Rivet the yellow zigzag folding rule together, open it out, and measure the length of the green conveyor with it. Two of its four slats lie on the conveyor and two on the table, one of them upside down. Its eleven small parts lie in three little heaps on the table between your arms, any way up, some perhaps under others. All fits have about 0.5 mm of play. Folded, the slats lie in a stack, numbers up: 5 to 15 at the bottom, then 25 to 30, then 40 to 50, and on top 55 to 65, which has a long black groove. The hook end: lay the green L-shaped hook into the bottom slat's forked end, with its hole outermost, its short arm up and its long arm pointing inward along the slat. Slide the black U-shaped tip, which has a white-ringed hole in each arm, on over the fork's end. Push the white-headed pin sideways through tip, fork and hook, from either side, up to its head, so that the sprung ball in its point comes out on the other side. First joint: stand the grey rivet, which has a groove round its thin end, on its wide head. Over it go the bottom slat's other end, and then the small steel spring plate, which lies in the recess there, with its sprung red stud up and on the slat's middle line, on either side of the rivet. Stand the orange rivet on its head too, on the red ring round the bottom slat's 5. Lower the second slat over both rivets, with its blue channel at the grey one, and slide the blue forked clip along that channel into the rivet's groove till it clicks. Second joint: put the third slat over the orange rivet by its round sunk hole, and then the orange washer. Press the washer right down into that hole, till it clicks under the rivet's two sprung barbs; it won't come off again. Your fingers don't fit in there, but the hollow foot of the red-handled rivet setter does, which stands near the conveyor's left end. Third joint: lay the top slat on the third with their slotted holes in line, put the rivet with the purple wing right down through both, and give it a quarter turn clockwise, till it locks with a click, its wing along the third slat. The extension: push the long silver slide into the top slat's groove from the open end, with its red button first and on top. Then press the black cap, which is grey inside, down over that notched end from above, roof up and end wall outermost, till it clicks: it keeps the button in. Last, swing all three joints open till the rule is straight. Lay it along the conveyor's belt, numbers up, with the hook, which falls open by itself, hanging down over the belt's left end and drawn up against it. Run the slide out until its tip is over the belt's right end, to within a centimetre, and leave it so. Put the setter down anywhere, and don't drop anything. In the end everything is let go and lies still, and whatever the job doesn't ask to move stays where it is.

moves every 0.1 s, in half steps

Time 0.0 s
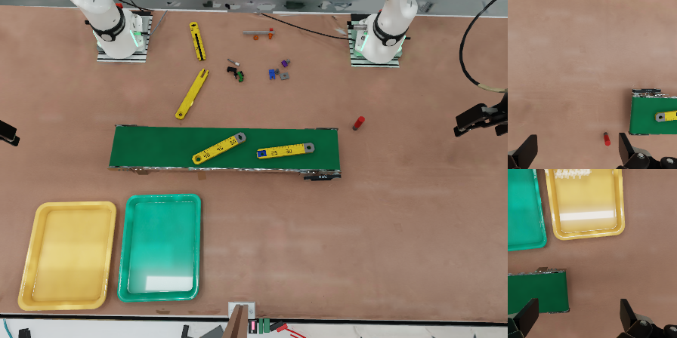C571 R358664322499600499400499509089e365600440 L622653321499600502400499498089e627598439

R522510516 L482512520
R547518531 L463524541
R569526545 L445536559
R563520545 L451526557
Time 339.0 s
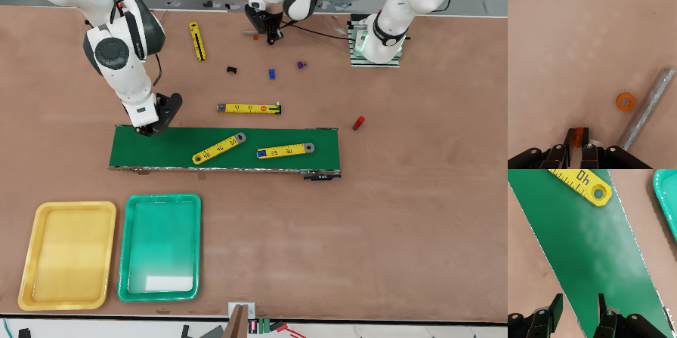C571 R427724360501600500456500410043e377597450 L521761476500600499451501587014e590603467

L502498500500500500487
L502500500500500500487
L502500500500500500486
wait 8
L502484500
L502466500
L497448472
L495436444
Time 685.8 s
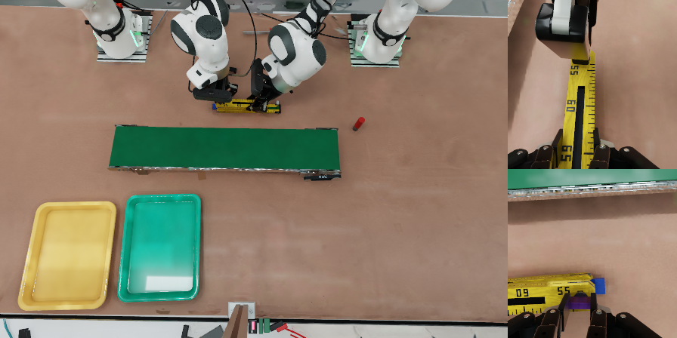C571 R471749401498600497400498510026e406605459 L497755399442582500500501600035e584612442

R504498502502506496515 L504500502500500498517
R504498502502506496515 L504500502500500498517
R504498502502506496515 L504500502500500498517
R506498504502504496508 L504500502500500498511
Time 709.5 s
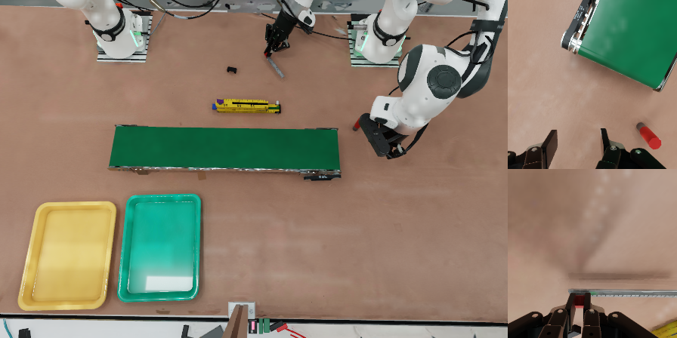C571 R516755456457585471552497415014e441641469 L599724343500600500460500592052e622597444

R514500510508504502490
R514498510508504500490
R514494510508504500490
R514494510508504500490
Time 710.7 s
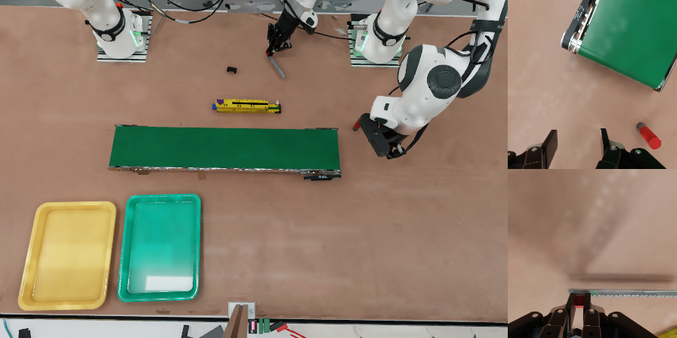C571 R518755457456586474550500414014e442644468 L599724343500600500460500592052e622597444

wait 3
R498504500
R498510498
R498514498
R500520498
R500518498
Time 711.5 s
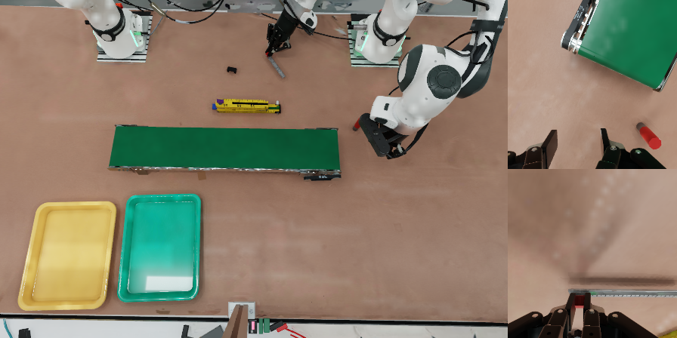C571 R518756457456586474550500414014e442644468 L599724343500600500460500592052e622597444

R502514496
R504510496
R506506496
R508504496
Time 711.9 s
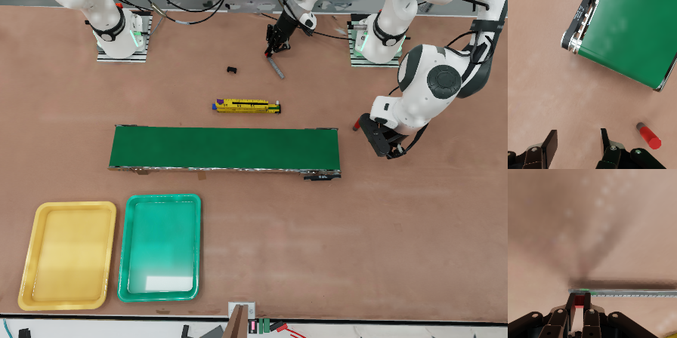C571 R517757457455586474550500414014e443645468 L599724343500600500460500592052e622597444

R506504496
R506504498
R502504498
hold
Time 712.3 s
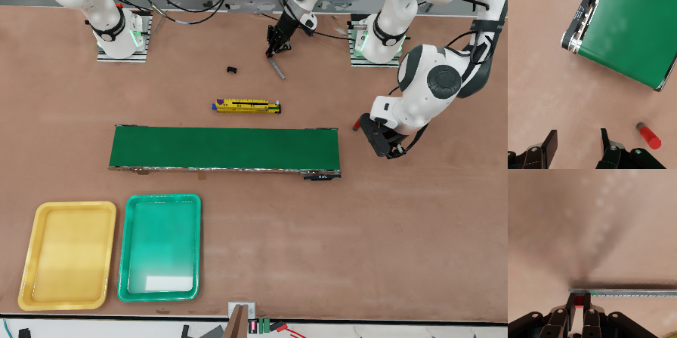C571 R518757457456586474550500414014e443645468 L599724343500600500460500592052e622597444

hold
hold
hold
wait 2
R500500500500500500514
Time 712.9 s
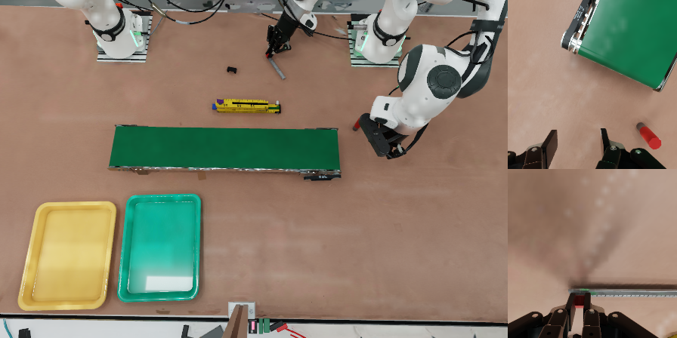C571 R518758457456586474551500414014e443645468 L599724343500600500460500592052e622597444

R500500500500500500510
R500500500500500500510
hold
hold
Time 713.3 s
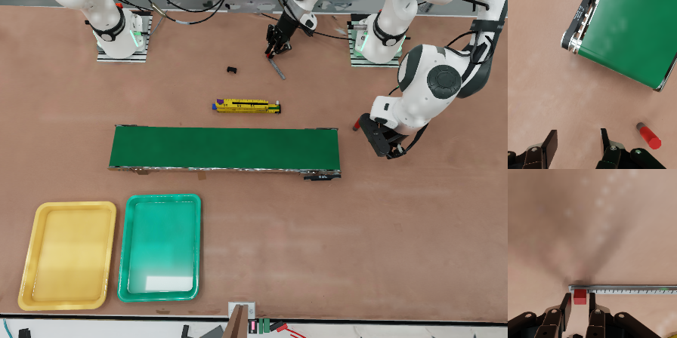C571 R518758457456586474551500414024e443645468 L599724343500600500460500592052e622597444

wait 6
R508484504
R514470510
R522454514
R522446518
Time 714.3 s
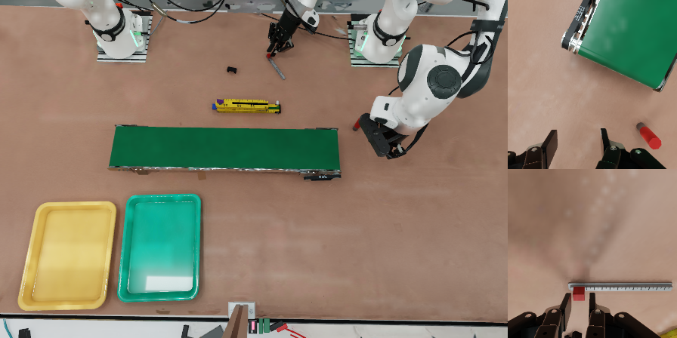C571 R521754458457587474550498414024e443645469 L599724343500600500460500592052e622597444

R516458516
R508474512
R500490506
R496498504
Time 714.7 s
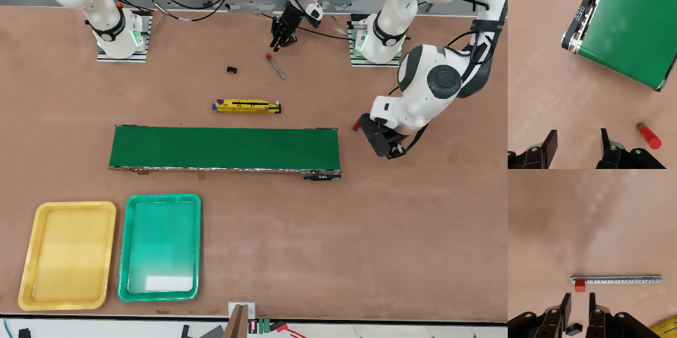C571 R523750459458587473551497414024e443645470 L599724343500600500460500592052e622597444

R494500502
R498500502
hold
hold
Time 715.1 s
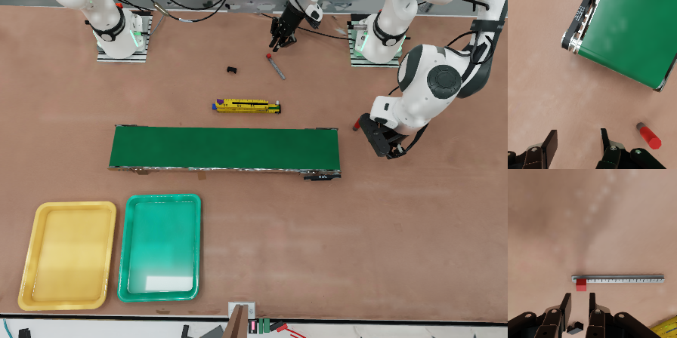C571 R522750459456586473550499414024e443646470 L599724343500600500460500592052e622597444

hold
hold
hold
hold
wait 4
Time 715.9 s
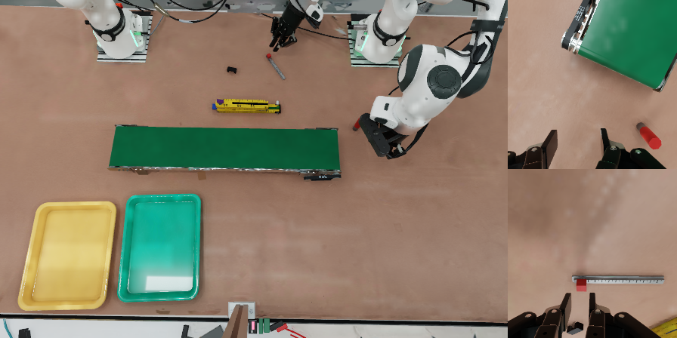C571 R522750459456586474551500414024e443646469 L599724343500600500460500592052e622597444

hold
R488476490500502494530 L480506522500508500483
R476454480500504488530 L459510543502518502483
R465432469502506482529 L441514565504526502484
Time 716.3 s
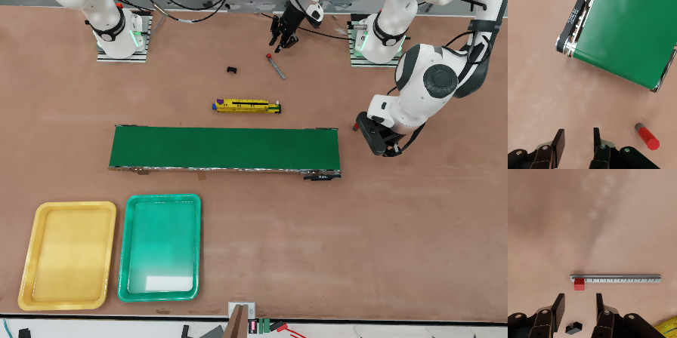C571 R523749458458587475550499414045e442644469 L596725344500600500465500594035e622597444

R462436475500506484516 L451512561504520502500
R443444469500510480500 L449510569502522504500
R431462463500512474500 L449508573502524506500
R421476457499514470500 L441506583502528508500
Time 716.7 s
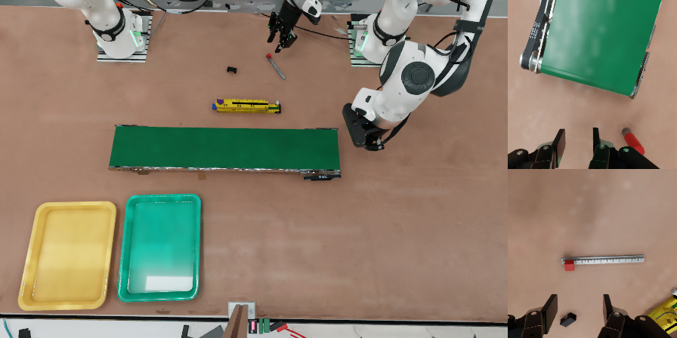C571 R521742452467591477548495412054e435631465 L588728351501600503477497597035e620597445

R423484467498512476500 L455500573500520508500
R417486463500512476500 L451496577500522508500
R417488461499514472500 L449496581500524508500
R413490456499516468500 L442498589500528510500
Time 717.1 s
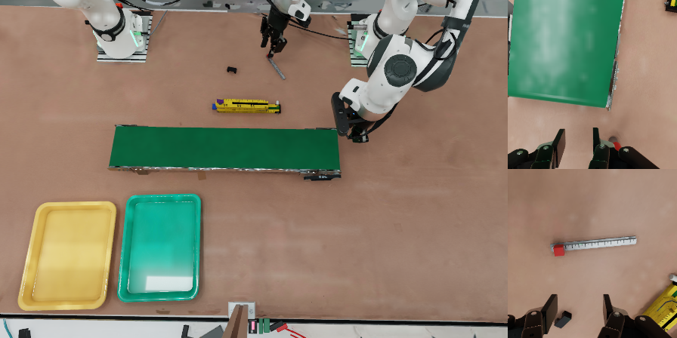C571 R514741446477595480543491410054e426619461 L580730360500600505489495599035e620596447

R423490463500514474500 L455496575500520510500
R419486461500514474500 L455496577500520510500
R419486459501514470500 L453496581500524510500
R417488455501516466500 L446498589500528510500
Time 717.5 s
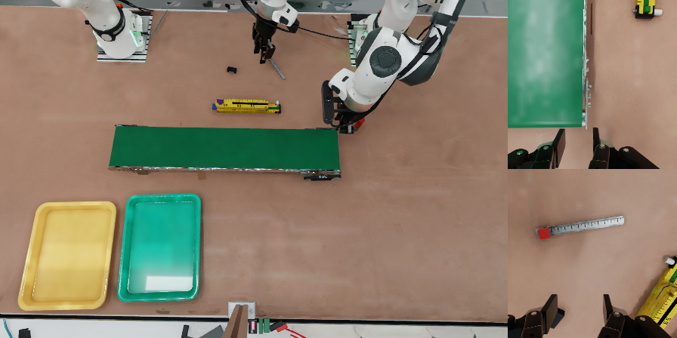C571 R507741439489598482537487408054e416611459 L572732368498600507501493600035e619596449

R425488467502514474500 L459496575500520508500
R419486465504514474500 L459496577500520508500
R421486465503514472500 L457494581500522510500
R419486459505516468500 L452496591500526510500
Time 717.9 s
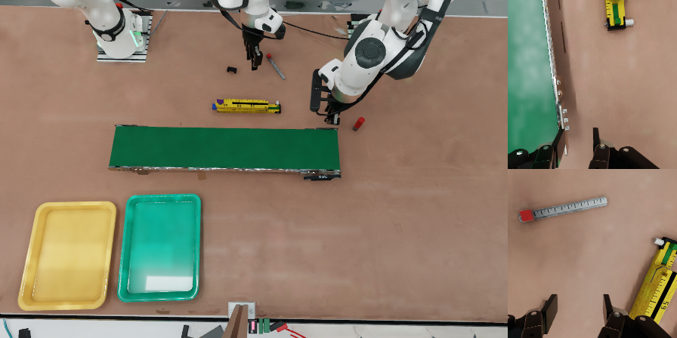C571 R500741432500599484530485406054e407606458 L564733377497600509513491599035e619595451

R427486471504514476500 L465494575500520508500
R423486469506514474500 L465492579500520510500
R425484469507512472500 L463492583500524510500
R421486463507512468500 L458494593500526510500
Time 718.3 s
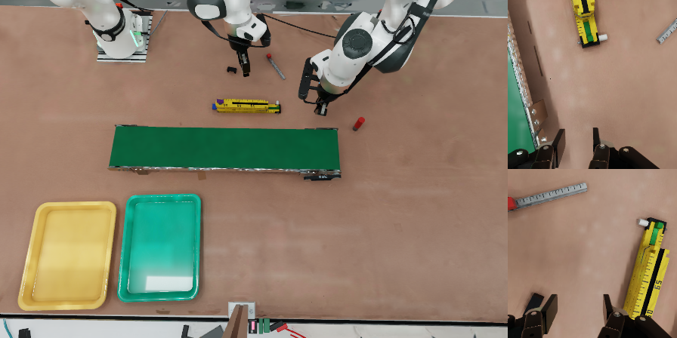C571 R494741426510599487522485404054e401602457 L558734385496599511523490597035e618595452

R430486473506508476500 L471492577498520508500
R425484471506508476500 L471492579498520510500
R427482471507508472500 L471490581500522510500
R423482463507510468500 L466492593500526512500
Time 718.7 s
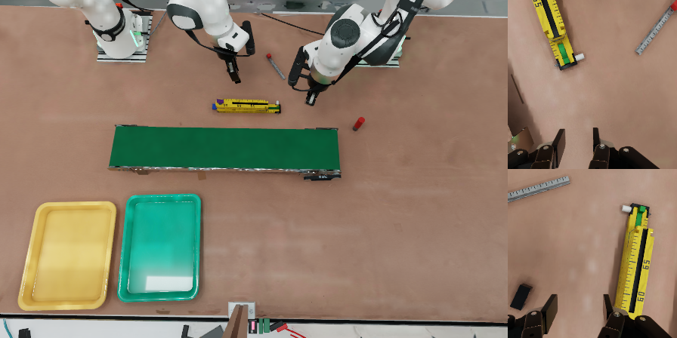C571 R487742419524597491514488402054e395600456 L550735396495599513537490592035e618595455

R432484473504506476500 L477490574500518510500
R427484471502508478500 L475490578498520510500
R429482471504508476500 L475490582498522510500
R425480463505510470500 L470490593500526510500
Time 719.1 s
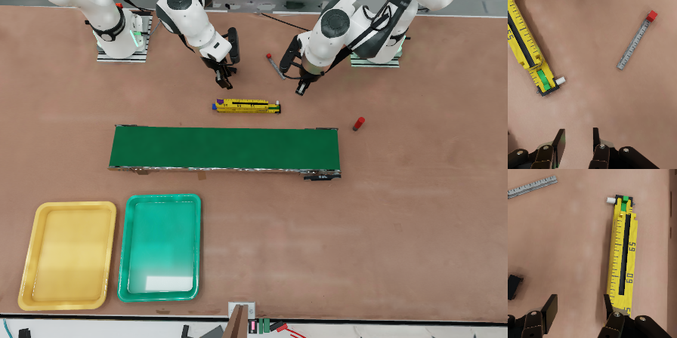C571 R480742414534594495508491401054e392599456 L544736406493599515548490587035e618595456

R431482467502508476500 L481488576498518508500
R421482455504510474500 L483488576498520510500
R417482445505512470500 L481488580498520510500
R417480437507512466500 L478488592500524512500
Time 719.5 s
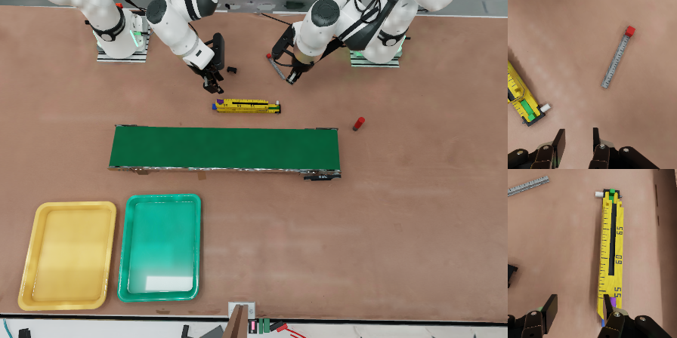C571 R472742409543590497503495400054e390598456 L538736416492598516557491581035e617594458

R439478449505508472500 L487486574498518510500
R453484451504508474500 L487486576498520510500
R463492457504508478500 L485486578498522510500
R467504467504508482500 L480486590498524510500
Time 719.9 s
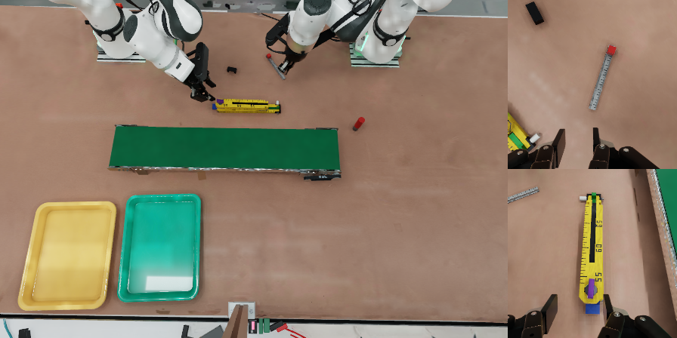C571 R467742402555583498499499400054e387598454 L532736426491598518567492574035e617594460

R472504479502506488500 L489488572498518510500
R482514486 L487488574498518510500
R492522494 L487488576498520510500
R502532500 L482488586498524512500
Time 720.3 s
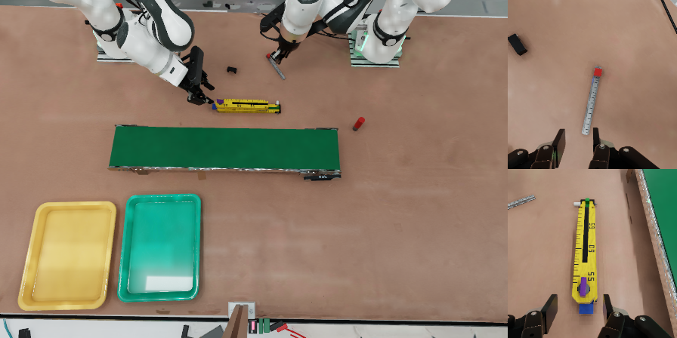C571 R466742400560580498497500400054e387598453 L527736437490597520575494566035e616594462

R500530498 L489490568498518510500
R498530500 L489504568498518510500
R496528500500500506500 L487518566498520510500
R494524500 L487526564498520508500
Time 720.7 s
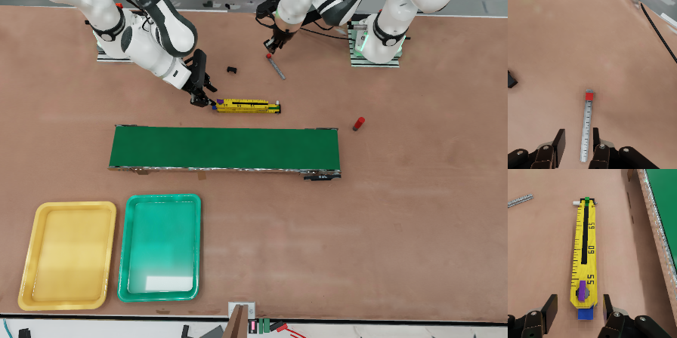C571 R468745400560580499497500400054e389600450 L523735446487597521581497559035e616594463

R490518500 L491546552498514506500
R488514500 L495560536498510504500
R484512502 L498564522498506502500
R484510502 L502562516
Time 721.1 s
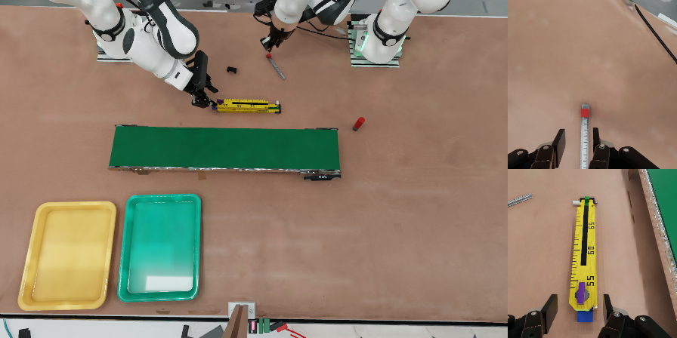C571 R469746399560580499497501400054e390600449 L521742453486597522585500553035e609596463

R482510502 L502544512
R482510502 L498534512
R484508502 L496526510
R486506502 L494522510
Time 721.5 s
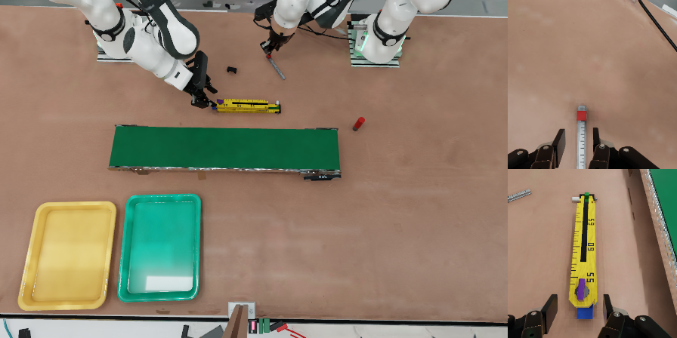C571 R468747399559581498497500400054e391600449 L521748454487597522585500553035e604597461

R490502502 L494522510
R492500502 L494520510
R496498502 L494520510
R498496500 L496522510
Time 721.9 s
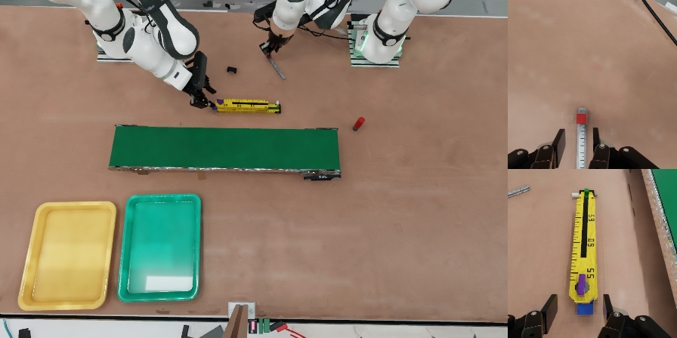C571 R467748400558582498497500400054e391600449 L520750455487597522585500553035e602598461

R500496500 L496516508
R500496500 L498512506
R500496500 L498506506
R500496500 L498504506
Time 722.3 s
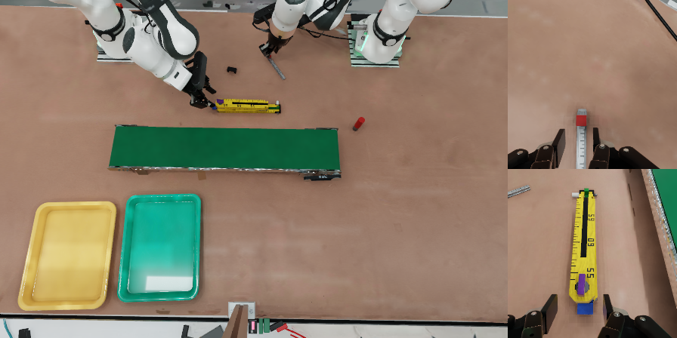C571 R467748400558582498497500400054e391600449 L520752455487597522585499553035e600599461

R500496500 L498502506
R500496500 L500502506
R500496500 L500502504
R500496500 L502502502
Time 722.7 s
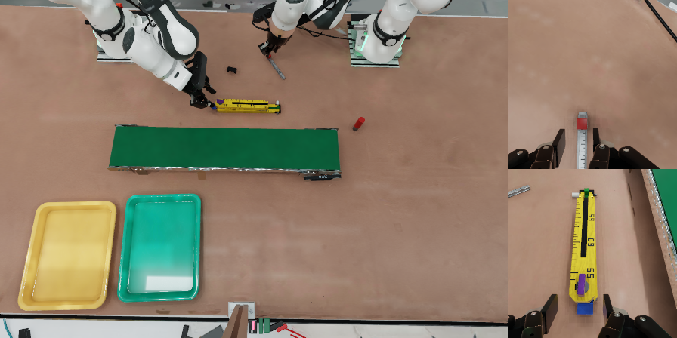C571 R467748400558582498497500400054e391600449 L519752456486597522585500553035e600599461

R500496500 L504502498
R500496500 L506502498
R500496500 L506500498
R500496502 L506500498
R500496502 L504500498
R500496502 L504500498
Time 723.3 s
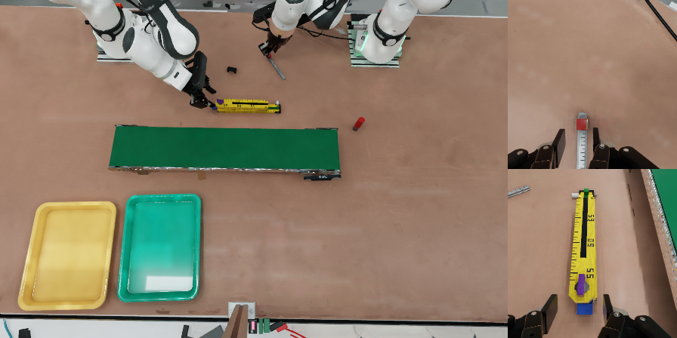C571 R467748399558581498497500400054e391600449 L519752456486597522585500553035e599599461

L504500498
L504498498
L504498498
hold
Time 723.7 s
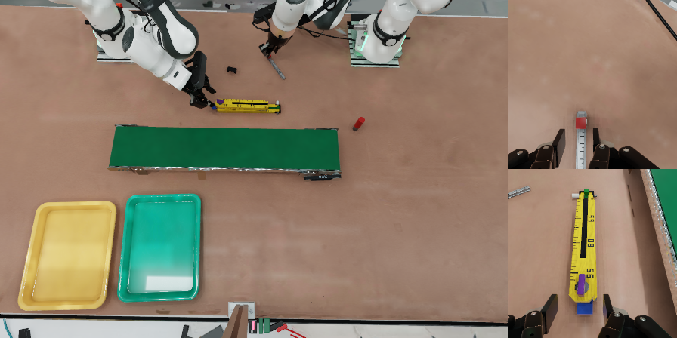C571 R466747400558581498497500400054e391600449 L520752456486597522585500553035e599599461

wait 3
L498506502500502500500
L498516504
L498516504
L496524504500502500500
